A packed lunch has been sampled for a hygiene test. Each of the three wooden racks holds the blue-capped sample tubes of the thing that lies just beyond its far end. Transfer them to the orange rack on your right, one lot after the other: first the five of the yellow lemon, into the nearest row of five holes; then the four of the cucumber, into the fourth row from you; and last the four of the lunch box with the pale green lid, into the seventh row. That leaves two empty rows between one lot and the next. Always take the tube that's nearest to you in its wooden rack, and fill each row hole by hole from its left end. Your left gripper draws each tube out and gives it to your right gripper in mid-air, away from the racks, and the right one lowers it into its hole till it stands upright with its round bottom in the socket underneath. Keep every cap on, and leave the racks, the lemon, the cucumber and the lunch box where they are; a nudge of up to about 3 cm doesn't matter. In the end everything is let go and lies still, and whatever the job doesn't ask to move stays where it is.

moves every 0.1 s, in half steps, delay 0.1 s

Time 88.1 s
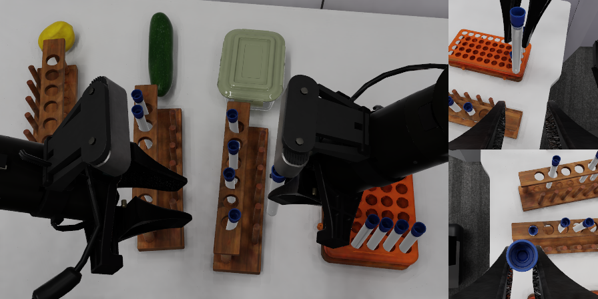C561 R515619310445583510516499599012 L490616303579561512517497402029

R565510530500512500490 L466522525505462506500
R559510527500512502490 L468520523504464504500
R557516531498512500490 L466522525506464501500
R558522537496512500490 L464524527508462499500
R551524536494510501490 L466520527508464499500
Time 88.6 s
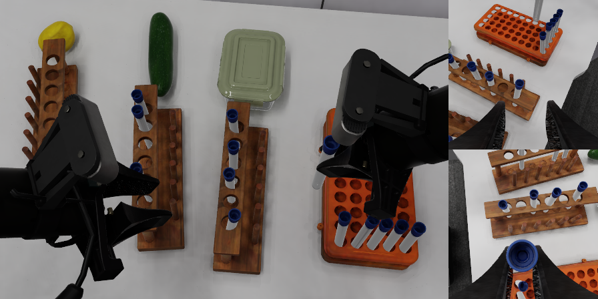C561 R528621318447583517526497596012 L483624306571565529540497409029

R550530538492508501490 L465522531510464495500
R548534544492506501490 L463526533509462493500
R542530540492506503490 L467524531511466493500
R535544533494506503490 L463528537513464493500
R529556528494504503490 L460534542515464491500
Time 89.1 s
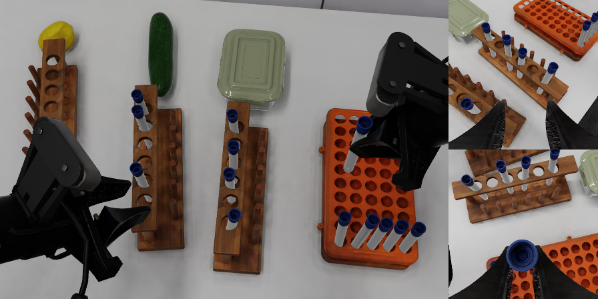C561 R539628327449585517534501594012 L475633311561565546562498422029

R522556522 L464530541515468491500
R513564513 L468536545515474491500
R506564501 L474540549513478493500
R502560496 L480538546511482493500
R500550496 L487528539511488491500
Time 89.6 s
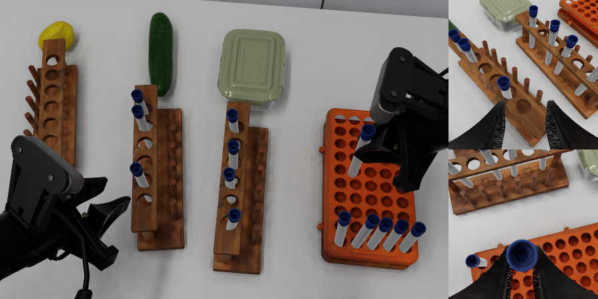C561 R543640331450585516534503594012 L467644318550561561577500437029

R500538496 L493516531511492493500
R500530496 L503508530509496493500
R499528494 L510502527510500495500
R499524494 L514500525508502495500
R499522494 L516496523510502495500
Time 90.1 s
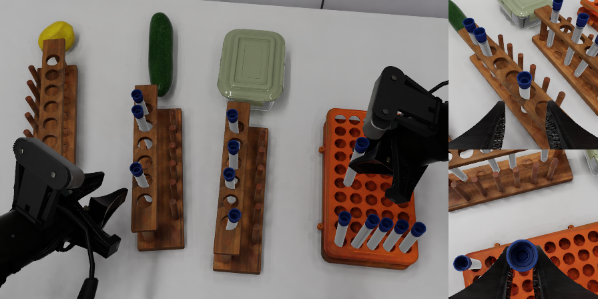C561 R543646331449585516534502594012 L464650323547559565581500441029

R499520494 L516492523510502495500
R499516494 L516486521510502495500
R499516492 L516486521510502495500
R501516492 L518488520508502495500
R501516492 L518488520508502495500
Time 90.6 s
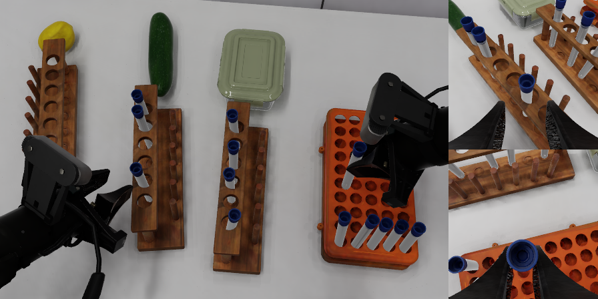C561 R542649331449585517534502594012 L466652325547559566581500442029

R499512492 L516484517508502495500
R499508492 L513482513510502495500
R499506492 L511480511510502495500
R499506492 L511482511508504495500
R499506492 L509484509508502495500
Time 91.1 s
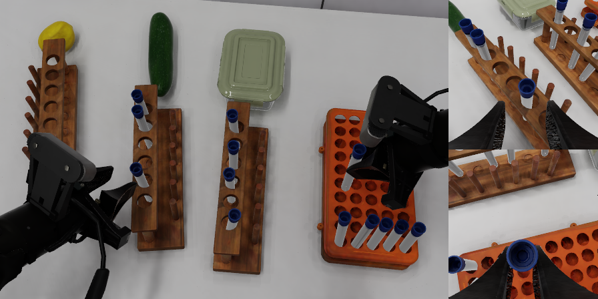C561 R543650331449585517534502594012 L466652326547558566581500442029

R499504494 L509486507506502495500
R500504496 L507490505
L504494502
hold
hold
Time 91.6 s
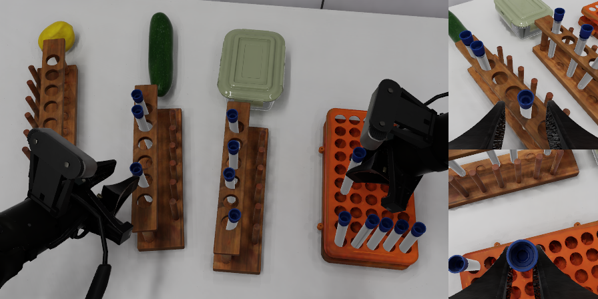C561 R543651330449584516535503594012 L468651328549556567581500441029

hold
R500506502 L502504504
R500514504 L505508508500498498500
R500520504 L509512513
R500522502 L512512517500498496500
R500528500 L512512517
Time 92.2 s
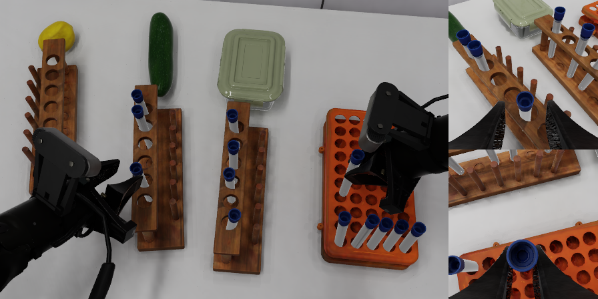C561 R543653330449584516535504594012 L469652329549555567581500441029

R500532500 L512512517
R500540500 L507508513
R500544502 L505506512
R500540502 L503504508500498500493
R500534502 L500502504500498500493
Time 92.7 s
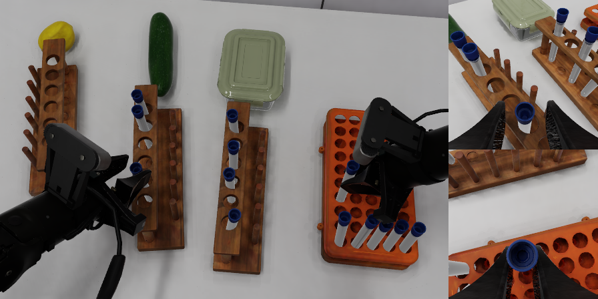C561 R543661330449584516535504594012 L471654331550555567581499441028

R500524500502502500508 L500502502500498500482
R500518500 L498502502500498500485
R500508500500500500514 L498500502500498500493
R498504500500500500508 L498502502498498500494
L498502502498500500494
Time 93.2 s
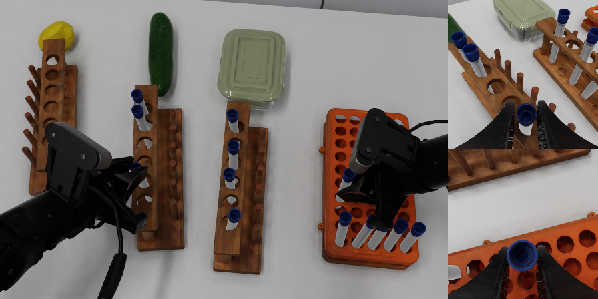C561 R543665330449584517536503593019 L471654332550555568581498442015

hold
hold
L498502498
L498502498
R500498498500498500505 L500494498
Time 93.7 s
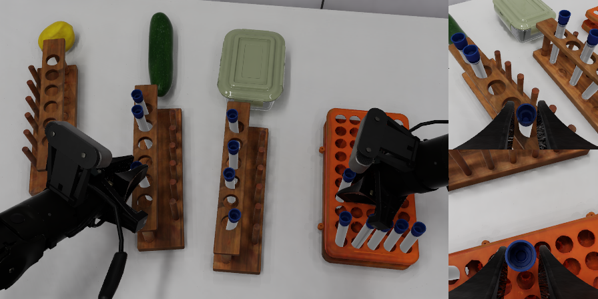C561 R543666331449584517536503593020 L471654332550555567581498442015

R500498498500498500505 L500484498
R506486495 L500460498
R514474495 L500436498
R519448490 L500408498
R521426486 L500394496
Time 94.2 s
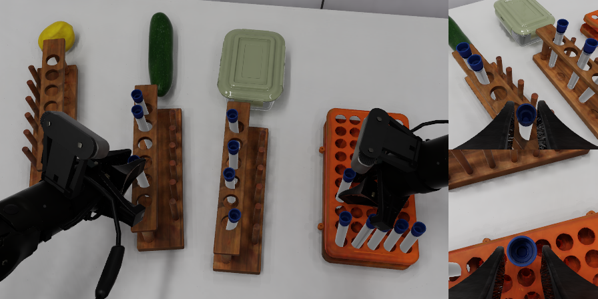C561 R544664330449584516536503593024 L471648332549556567581498442015

R511410483500496500500 L503388490502504500490
R500402478500492502500 L509390485502506500490
R485406469500490502500 L527398465498520502490
R474408462500490502500 L543408446495534507490
R466418457500490500500 L550432433491544511490
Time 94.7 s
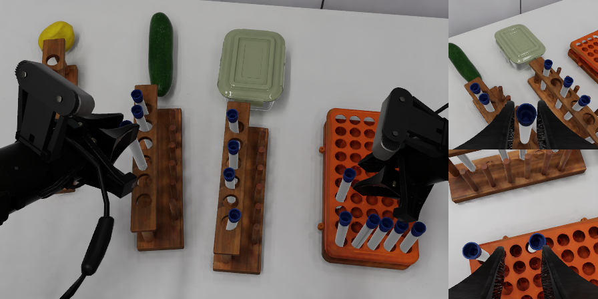C561 R544648326447584515532504595024 L473626331552556565579499438015

R458422454502488500500 L554448429491550509490
R471446466502490500500 L537470446492536505490
R467450467502492500500 L536474451496536504490
R460446461500492500500 L538474450496538504490
R469454471502494500500 L530478459498530502490
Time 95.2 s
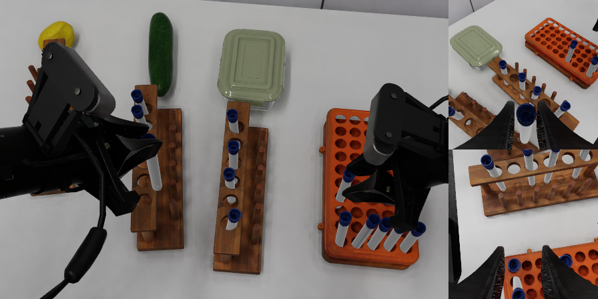C561 R537637318445583511526504596024 L481618321563562546560499420014

R465454465502492500500 L532482457498534502490
R456452460502490500500 L536486455496540504490
R467460469502494500500 L531490463498534502490
R461458465502492500500 L531490461498536500490
R454456460502492500500 L532490459498538500490
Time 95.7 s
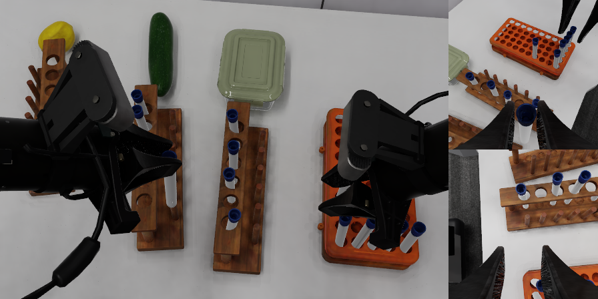C561 R528630311444583508520504598024 L488614313570564530539500408014

R465462469502494500500 L525490468498532500490
R459462466502494500500 L527490465500534498490
R455462464502492500500 L527490465500536496490
R461466469502494500500 L523492470500532496490
R462468475504494502500 L521490470499530494490
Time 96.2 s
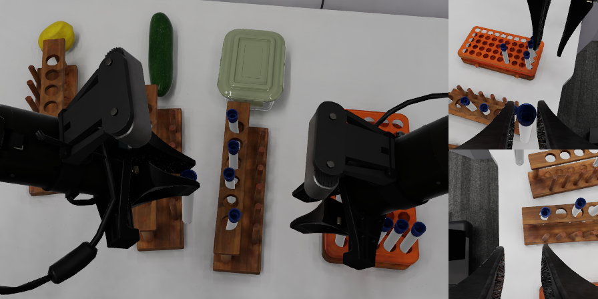C561 R518625304444583504514505599024 L493613307575565513517500401014

R464472481 L520490472499526494490
R467474485504496500500 L520490474499526494490
R469476489 L516492476497522494490
R477478494 L512494481497516494490
R482484500 L511494483497514494490
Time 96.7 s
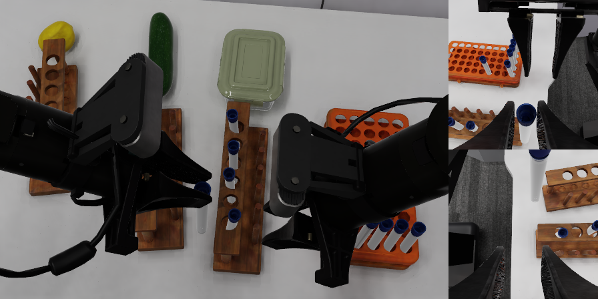C561 R511622299444583501510505599024 L497612303578563501501501400014

R482488506 L511494485498512496490
R483488510 L511492487498512496490
R481490512 L511492485497512494490
R483490514 L509494485497512494490
R483492514 L509494485497512494490
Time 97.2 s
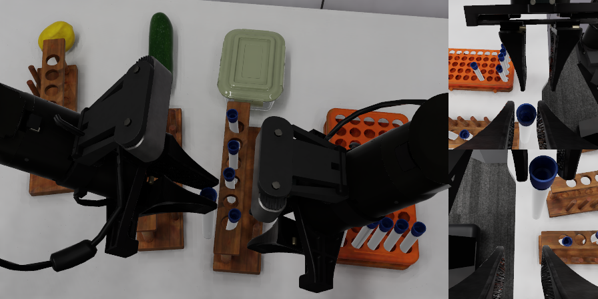C561 R508621298444583501509505599024 L498611302579562496494500400014

R489492513 L507494489498508496490
R493492511 L505494491498506496490
R497492510 L503494494
R497492510 L503496494
R497492510 L503496494
